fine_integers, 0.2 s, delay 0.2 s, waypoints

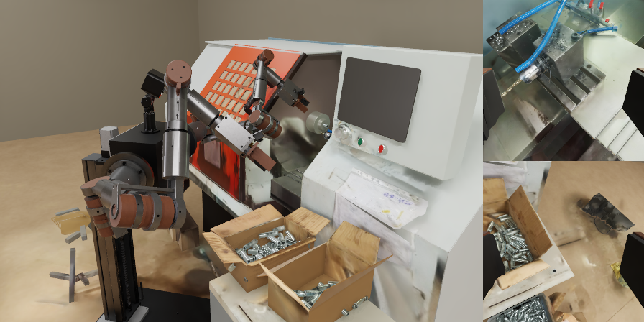R 595 -426 497, 79 0 -62, 29 -88 37, 72. L 599 518 443, 76 12 -64, 1 -99 -17, 72. Base. Head 16 28. Camera 758 -1310 832, -23 91 -34, 97 25 0
59466,-42563,49716,25684,6431,12445,7159,59876,51763,44301,-27075,870,-12446,7174,0,0,0,2792,4872

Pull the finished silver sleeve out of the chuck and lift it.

59426,-42480,49801,25678,6432,12491,7159,58881,59763,38301,-28884,-38,-7407,7173,-68,17,6,2775,4840
